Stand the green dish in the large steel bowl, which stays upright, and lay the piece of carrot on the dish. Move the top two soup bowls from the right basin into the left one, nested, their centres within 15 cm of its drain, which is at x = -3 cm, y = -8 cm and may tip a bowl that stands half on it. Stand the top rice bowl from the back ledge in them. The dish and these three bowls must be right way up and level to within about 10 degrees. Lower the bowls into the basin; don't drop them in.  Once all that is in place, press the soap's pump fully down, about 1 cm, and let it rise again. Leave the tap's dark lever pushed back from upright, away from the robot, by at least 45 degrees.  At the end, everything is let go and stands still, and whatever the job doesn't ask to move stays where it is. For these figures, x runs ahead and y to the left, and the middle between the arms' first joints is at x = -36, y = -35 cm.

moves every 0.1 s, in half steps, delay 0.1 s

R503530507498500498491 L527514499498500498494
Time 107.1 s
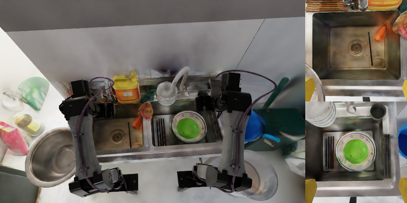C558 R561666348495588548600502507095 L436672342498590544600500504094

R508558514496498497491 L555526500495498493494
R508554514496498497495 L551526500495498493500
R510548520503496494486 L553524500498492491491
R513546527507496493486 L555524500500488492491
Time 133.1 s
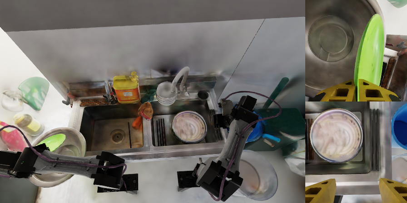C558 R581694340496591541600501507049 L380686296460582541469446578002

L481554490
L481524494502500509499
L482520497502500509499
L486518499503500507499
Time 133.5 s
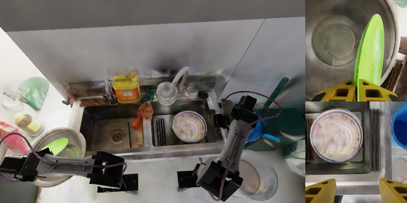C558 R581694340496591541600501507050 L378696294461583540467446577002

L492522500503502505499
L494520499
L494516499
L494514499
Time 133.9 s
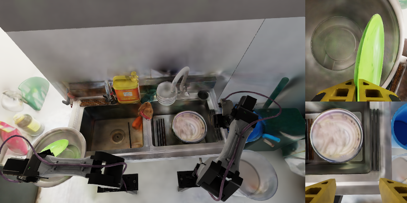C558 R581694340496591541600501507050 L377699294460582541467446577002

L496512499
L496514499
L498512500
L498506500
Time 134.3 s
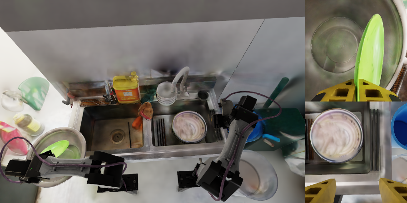C558 R581694340496591541600501507050 L377702294460582541467446577002

hold
hold
hold
hold
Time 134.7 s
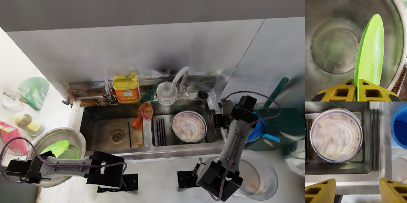C558 R581694340496591541600501507050 L377703294459582541467445577002

hold
hold
hold
hold
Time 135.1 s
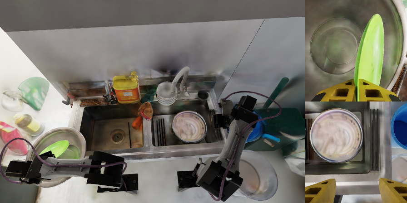C558 R581694340496591541600501507050 L377703294459581542468445577002

hold
hold
L498520500
L496542497
L495562495
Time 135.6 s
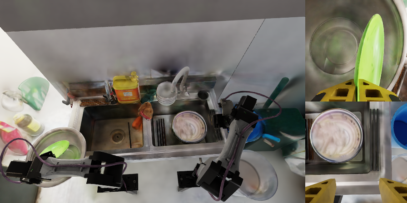C558 R581694340496591541600501507050 L377705294460581542468445577002

L491568494
L484562497
L482556499
L480544500
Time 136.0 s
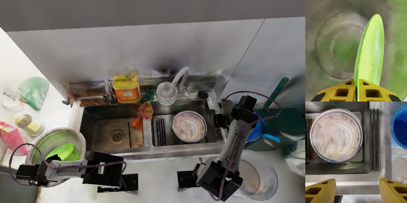C558 R581694340496591541600501507050 L378715293461582542467445577002

L482536501499500506499
L485520501499500506514
L488510500499500504507
L490504500
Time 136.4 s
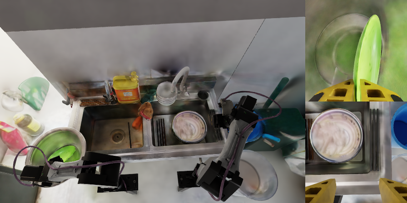C558 R581694340496591541600501507050 L376720293459581542468444577010

L494506501
L498506500
L500508500
L500508500
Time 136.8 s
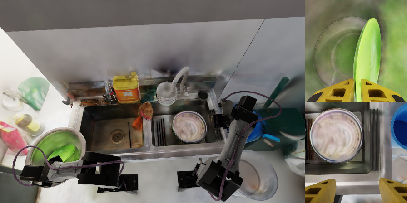C558 R581694340496591541600501507050 L376720293458581542469444577006

L500510500495500495500
L500510500491500494500
L500508498489498496506
L498506498485498495506
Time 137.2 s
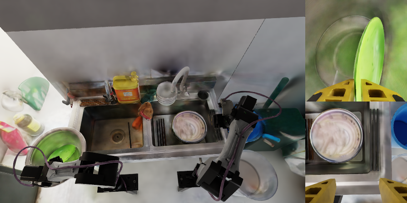C558 R581694340496591541600501507050 L376722293460582541468446578007

L499504496485498495506
L497506495483496493500
L495502493483496493505
L495500495483496495500
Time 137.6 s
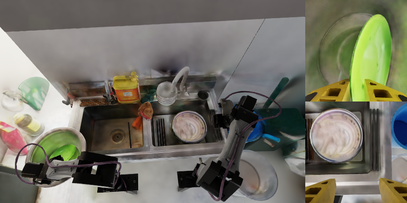C558 R581694340496591541600501507050 L376724293463586536468452581015

L495500493483496495505
L497502493483496495500
L497502493483494493505
L497502493483494493500
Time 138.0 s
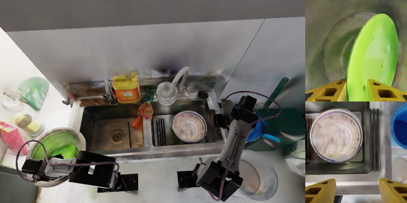C558 R581694340496591541600501507050 L376726293465589529467459585021

L497500493483494495505
L497500493483494495500
L497500493483494495500
L495500493483494493500
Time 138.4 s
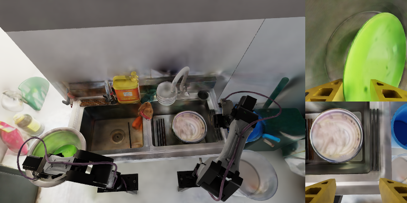C558 R581694340496591541600501507050 L376728293468592523466467588026

L497500493483496493507
L497500493485496495507
L497492493486496497513
L500488490488494498510
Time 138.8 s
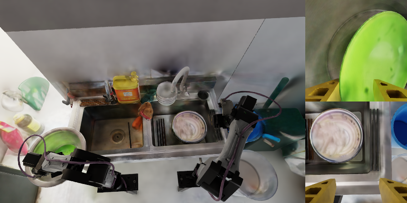C558 R581694340496591541600501507050 L376729293471594518466472589035

L498486489490494498505
L498490489492494498500
L500492492494494497500
L500492492494494497500
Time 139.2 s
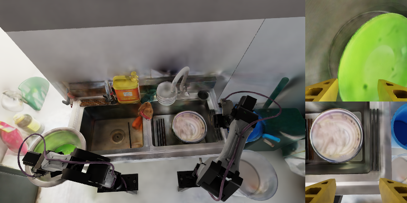C558 R581694340496591541600501507050 L376728293471594516465473590042

L500492492494496497500
L499494494494496499500
L503498494
L503500496
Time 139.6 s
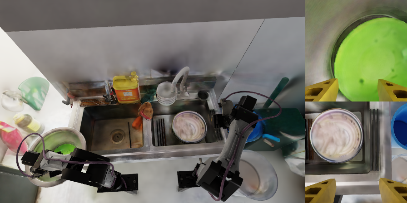C558 R581694340496591541600501507050 L376727292471595514464476590042

hold
hold
hold
hold
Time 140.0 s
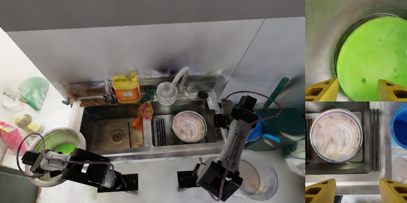C558 R581694340496591541600501507050 L376727292471595513463477590042

L497470507500510502500
L495440513498518502500
L494404523493532503500
L501384529489542502500
L522400535488548500500
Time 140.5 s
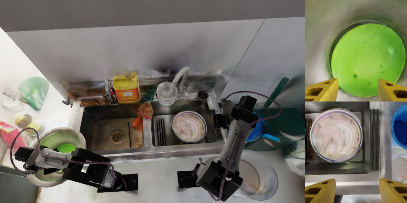C558 R581694340496591541600501507050 L373716295469594514471476593042

L540424536489552496500
L560460540487554491500
L565472545489554494500
L565480553494554497505
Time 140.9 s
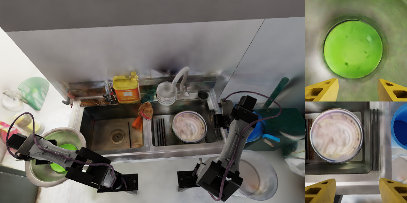C558 R581694340496591541600501507050 L375704302472594517495481598042

L564482557498554502505
L562482559499554504505
L561486563501554506500
L561490563501552504500
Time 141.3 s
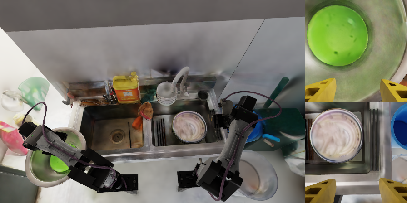C558 R581694340496591541600501507050 L384702312477595520521485597048

L560492560501552504500
L562494561502552502500
L562494561502552502500
L561492563502552502506
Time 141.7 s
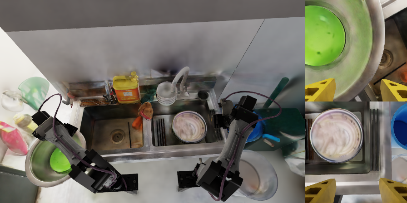C558 R581694340496591541600501507050 L393701323481595524546487588048

L559490562504552503505
L557490564504552503505
L555492565504552503500
L554496567502552500500
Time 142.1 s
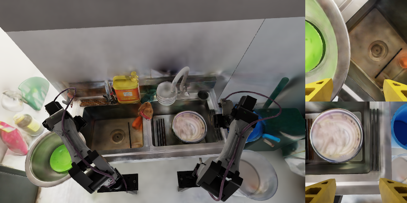C558 R581694340496591541600501507050 L403699334486595529570489571055

L555500565502552500500
L553508563502552500500
L554514559502554498500
L550526558504554499500
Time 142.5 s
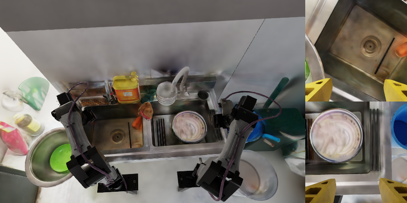C558 R581694340496591541600501507050 L411700343492595529584490553055

L548534558508554500500
L545552553511552498505
L544572545511552498505
L533566531507540495500
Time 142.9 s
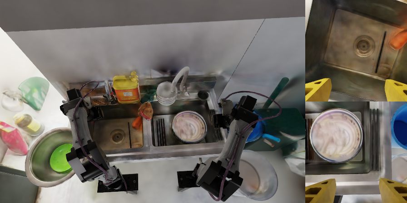C558 R581694340496591541600501507050 L418707351501595531595490528060

L529570528509538496500
L525572527513538496500
L530584524513540494500
L532592524511540494500
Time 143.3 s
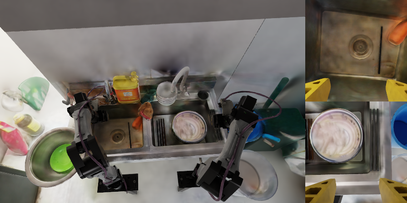C558 R581694340496591541600501507050 L421717353506595531598489515060

L532590526516540493500
L531588528518542493500
L537584529518542491500
L545582533518542491500
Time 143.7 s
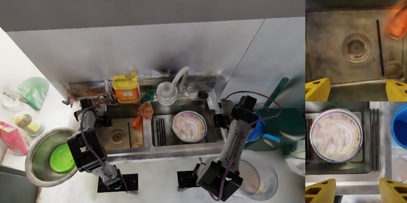C558 R581694340496591541600501507050 L425732354514594530599486498060

L551580532518540489500
L540554524516530491500
L546546525517528487505
L558546527517528485505
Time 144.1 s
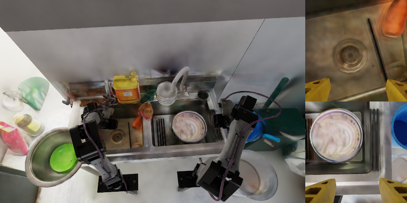C558 R581694340496591541600501507050 L430744358521593530597484482061

L572560528516532483500
L562550514509526483500
L562544516512524482500
L563538520514524480500
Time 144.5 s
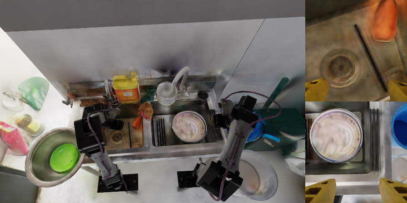C558 R581694340496591541600501507050 L438752361529591530593480470064

L566542519512524480500
L567542511510524480500
L549524507509518483500
L541516508511516486506
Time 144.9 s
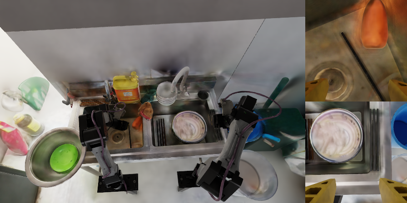C558 R581694340496591541600501507050 L446759364537588530589476461064

L537514507509514485506
L538516505507514485500
L536516503507512485500
L532510504507512487500
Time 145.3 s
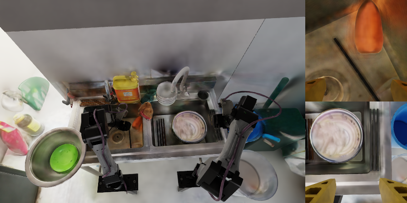C558 R581694340496591541600501507050 L449761365540587530587474457070

L529508508509512487500
L529508506507512487500
L529508506507512487500
L528504505506510489500
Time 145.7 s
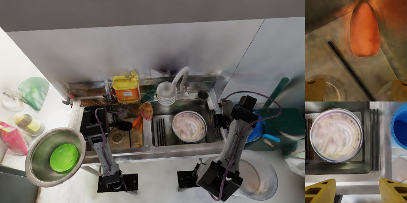C558 R581694340496591541600501507050 L451763366543586529585473454070

L522500504506508489500
L518498503506506491500
L516498501506506491500
L514498501506506491500
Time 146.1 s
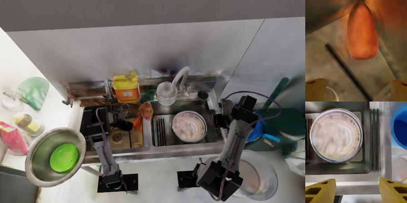C558 R581694340496591541600501507050 L452764367544585529584473453070

L515498499504506491500
L513500496503504493500
L509500496501504494500
L507500495
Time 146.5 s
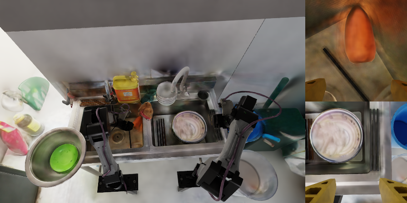C558 R581694340496591541600501507050 L454763367547583531582472451070

L503502493
L502504492
L502504492
L501504494
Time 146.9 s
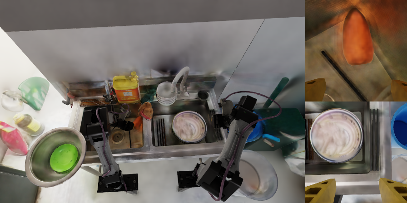C558 R581694340496591541600501507050 L454763367548582530581471450070

L499504496
hold
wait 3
L513522507499498504500
L526544515500498508500
